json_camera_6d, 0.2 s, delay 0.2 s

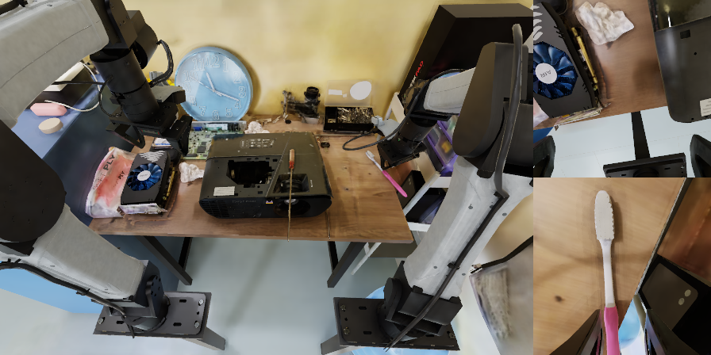R 350 -39 684, 7 48 88, 93 -34 11, 32. L -217 -67 496, 3 59 81, 97 18 -16, 98. Camera 548, -2 -63 -78
{"right": {"position": [0.350, -0.039, 0.684], "rotation": [-0.351, -0.811, 0.469, 0.934, -0.338, 0.115], "gripper": 0.032}, "left": {"position": [-0.217, -0.067, 0.496], "rotation": [0.237, -0.791, 0.564, 0.971, 0.177, -0.160], "gripper": 0.098}}

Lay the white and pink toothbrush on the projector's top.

{"right": {"position": [0.347, -0.017, 0.689], "rotation": [-0.349, -0.785, 0.511, 0.936, -0.320, 0.148], "gripper": 0.000}, "left": {"position": [-0.217, -0.067, 0.496], "rotation": [0.237, -0.791, 0.564, 0.971, 0.177, -0.159], "gripper": 0.098}}
